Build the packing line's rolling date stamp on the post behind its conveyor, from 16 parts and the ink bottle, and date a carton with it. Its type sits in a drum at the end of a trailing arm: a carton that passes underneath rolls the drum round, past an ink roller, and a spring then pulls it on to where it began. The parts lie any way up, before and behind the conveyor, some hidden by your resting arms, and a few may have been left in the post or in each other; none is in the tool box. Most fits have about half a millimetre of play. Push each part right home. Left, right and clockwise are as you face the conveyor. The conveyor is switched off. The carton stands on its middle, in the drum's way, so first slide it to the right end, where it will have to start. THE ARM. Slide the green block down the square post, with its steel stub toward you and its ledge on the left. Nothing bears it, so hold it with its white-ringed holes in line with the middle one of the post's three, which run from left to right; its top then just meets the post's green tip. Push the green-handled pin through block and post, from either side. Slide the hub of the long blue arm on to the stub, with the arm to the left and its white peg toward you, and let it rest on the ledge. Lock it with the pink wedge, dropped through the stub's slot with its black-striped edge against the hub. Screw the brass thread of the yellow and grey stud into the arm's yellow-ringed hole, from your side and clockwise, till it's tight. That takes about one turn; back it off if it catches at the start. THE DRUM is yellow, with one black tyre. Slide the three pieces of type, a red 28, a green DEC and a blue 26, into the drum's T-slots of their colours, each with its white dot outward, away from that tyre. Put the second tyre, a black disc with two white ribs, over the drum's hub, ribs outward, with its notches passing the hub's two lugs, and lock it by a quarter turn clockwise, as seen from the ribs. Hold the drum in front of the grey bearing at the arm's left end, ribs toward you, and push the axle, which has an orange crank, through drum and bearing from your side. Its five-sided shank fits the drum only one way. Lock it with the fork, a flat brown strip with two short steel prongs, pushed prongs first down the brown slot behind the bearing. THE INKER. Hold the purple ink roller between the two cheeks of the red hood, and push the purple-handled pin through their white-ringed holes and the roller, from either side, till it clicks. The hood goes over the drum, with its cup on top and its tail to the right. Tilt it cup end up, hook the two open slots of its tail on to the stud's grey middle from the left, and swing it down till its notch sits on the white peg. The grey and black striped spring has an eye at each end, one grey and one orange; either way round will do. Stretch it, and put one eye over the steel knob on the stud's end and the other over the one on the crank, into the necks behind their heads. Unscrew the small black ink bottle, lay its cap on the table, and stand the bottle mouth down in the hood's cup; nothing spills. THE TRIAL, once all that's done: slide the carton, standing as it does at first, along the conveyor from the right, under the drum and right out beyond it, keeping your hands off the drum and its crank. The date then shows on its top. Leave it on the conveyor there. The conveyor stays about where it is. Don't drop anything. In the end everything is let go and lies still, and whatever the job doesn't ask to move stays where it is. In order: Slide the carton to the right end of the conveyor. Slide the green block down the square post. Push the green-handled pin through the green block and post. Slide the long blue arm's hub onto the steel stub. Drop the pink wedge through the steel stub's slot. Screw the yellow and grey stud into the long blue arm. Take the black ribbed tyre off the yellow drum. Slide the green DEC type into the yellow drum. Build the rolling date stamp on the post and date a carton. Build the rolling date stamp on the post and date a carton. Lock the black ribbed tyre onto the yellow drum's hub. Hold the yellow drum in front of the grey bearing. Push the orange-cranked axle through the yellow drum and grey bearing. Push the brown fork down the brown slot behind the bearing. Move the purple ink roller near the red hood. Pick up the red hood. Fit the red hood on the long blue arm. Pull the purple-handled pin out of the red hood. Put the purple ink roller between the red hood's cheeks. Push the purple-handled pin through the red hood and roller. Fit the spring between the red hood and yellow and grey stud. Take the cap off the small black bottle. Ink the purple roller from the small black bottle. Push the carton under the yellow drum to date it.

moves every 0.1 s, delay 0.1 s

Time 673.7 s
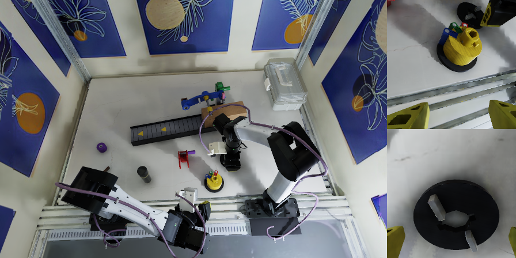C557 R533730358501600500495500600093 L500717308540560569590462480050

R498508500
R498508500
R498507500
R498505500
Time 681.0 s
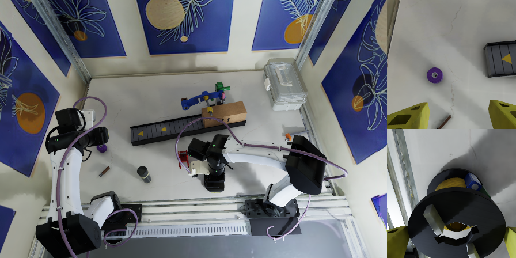C557 R514717331500600500500500600084 L400686364490580559599501516050

L500477517512504501500
L501477516512504501500
L500479515511504501500
L500484511509503501500
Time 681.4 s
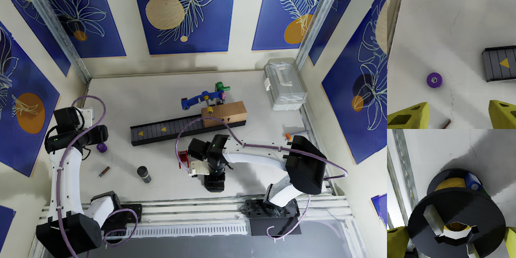C557 R514717331500600500500500600084 L400683366491578563599500514050

L500490506506502501500
L501494503503501501500
L501497500
L500498499
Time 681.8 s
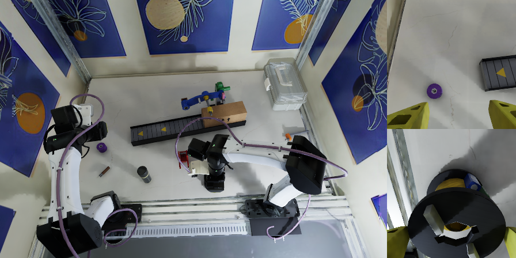C557 R514717331500600500500500600084 L400680368492574567599500512050

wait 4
R501503501
R501506502
R502508502 L500502499
R502508502 L500502499
R502508502 L499502499
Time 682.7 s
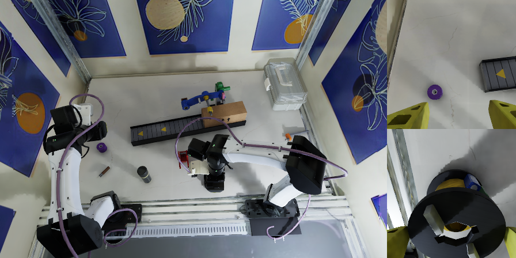C557 R514717331499600501500499600084 L400680368492573568599500512050

R503508501 L499502498
R503508501 L499502498
R504508501 L500502499
R504508501 L499502499
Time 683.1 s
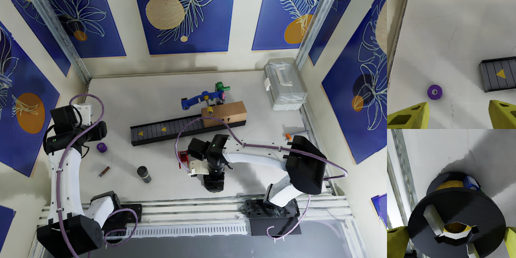C557 R513717331499600501500499600084 L400680368492573568599500512050

R504508500 L499502499
R504506499 L499502499
R503504500 L500502499
R501502500 L500502499
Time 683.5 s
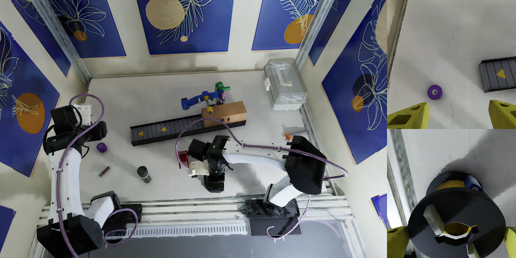C557 R514718331499600501500499600084 L400679368492573568599500512050

R501502501 L500502499
L500502499
L500502499
L500502499
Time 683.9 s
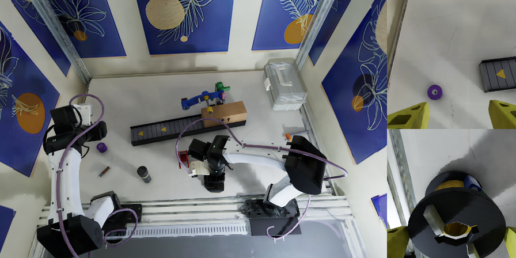C557 R514718331499600501500499600084 L400679368492573568599500512050

L500502499
L500502499
L500502499
hold
L500502499
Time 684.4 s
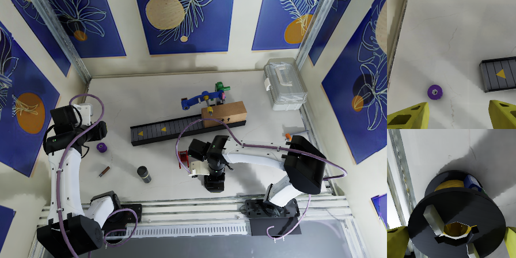C557 R514719331499600501500499600084 L400679368492573568599500512050

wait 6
R501500499
R501501499
R501502499
R500502499
R499503500
R499505500
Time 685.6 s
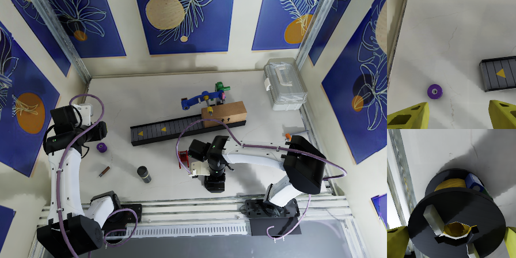C557 R515719331500600500500500600084 L400680368492573568599500512050

R499507500
R499507500
R499505500
R499503500
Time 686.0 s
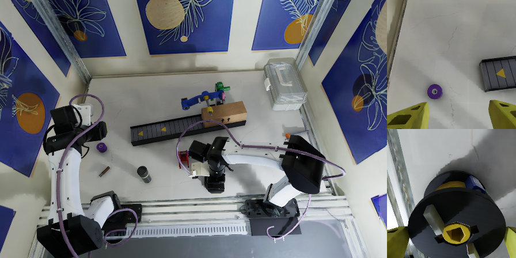C557 R514721331500600500500500600084 L400680368492573568599500512050

hold
hold
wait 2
R499502500
R499504500
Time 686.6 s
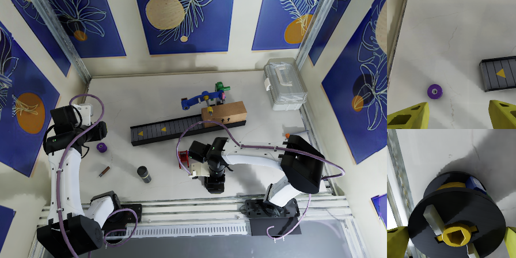C557 R514722331500600500500500600084 L400680368492573568599500512050

R500506500
R500507500
R503509498499501498490
R506511496498501497490
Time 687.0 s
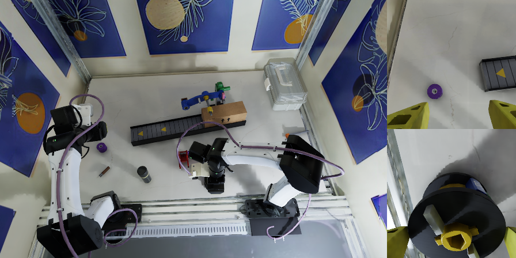C557 R514723331499600501500499600084 L400680368492573568599500512050

R506509496498501497490
R506508497498509497490
R506508497498517497490
R506507496498524497490
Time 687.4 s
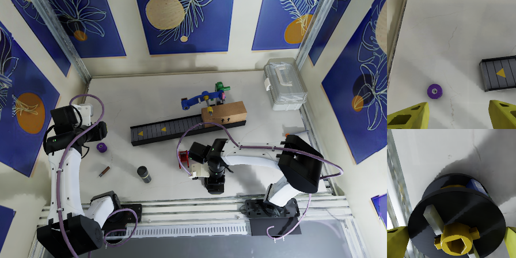C557 R515724331500600501501499600084 L400680368492573568599500512050

R506507495498528497490
R505507495498531497490
R504507496498532497490
R504507496498533497490
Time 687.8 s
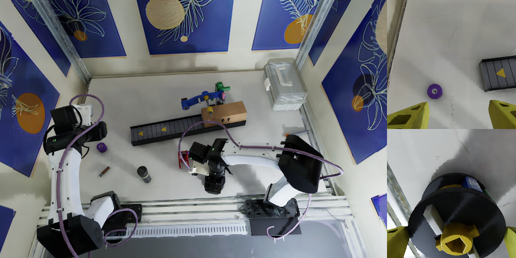C557 R515724331500600501523499597084 L400680368492573568599500512050

R504507496498534497490
R504507496499534497490
R504507496499534497490
R504507496499534497490
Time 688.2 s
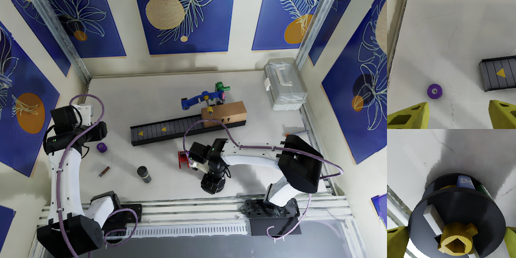C557 R515724331500600500549500587084 L400680368492573568599500512050

R504507496498533498490
R504507496499533498490
R504507496499533497490
R504507496499534497490
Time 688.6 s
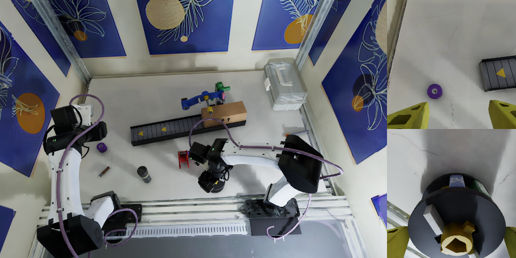C557 R515724331500600500571500570084 L400680368492573568599500512050

R504507496498534497490
R504507497499534497490
R504507496499534497490
R504507496499534497490
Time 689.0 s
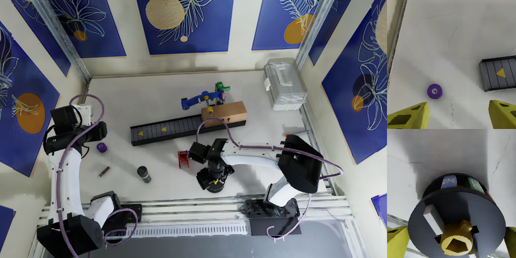C557 R515724331500600500588500547084 L400680368492573568599500512050

R504507497498534497490
R505507497498533497490
R505507497499533497490
R505507496498534497490
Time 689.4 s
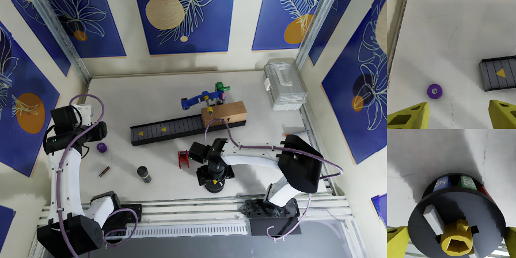C557 R515724331500600500598500521084 L400680368492573568599500512050

R505507496498534497490
R505507496498534497490
R505507496498534497490
R505507497498534497490
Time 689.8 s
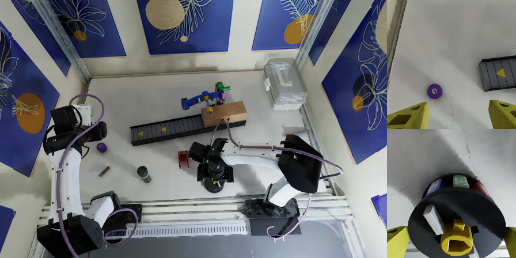C557 R515724331500600500600500493084 L400680368492573568599500512050

R506507497498534497490
R506507497498534497490
R506507497498535497490
R503503498499527499490
